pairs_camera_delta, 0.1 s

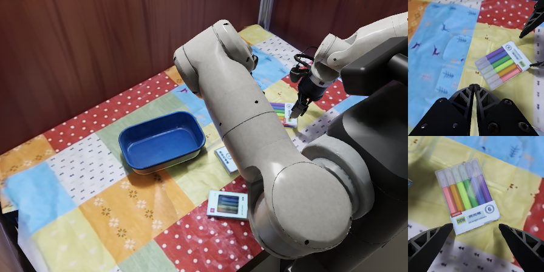R 304 -88 1205, -23 50 83, 47 -69 55, 81. L 131 -123 1173, 29 27 92, 79 48 -39, 0. Camera 933, 0 -63 -78

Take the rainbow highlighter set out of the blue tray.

R: position x=-9 y=+6 z=-7 rotation rx=+0.1 ry=+5.1 rz=+7.3 grip=+1 | L: position x=-6 y=+2 z=-9 rotation rx=+0.3 ry=-0.3 rz=-0.1
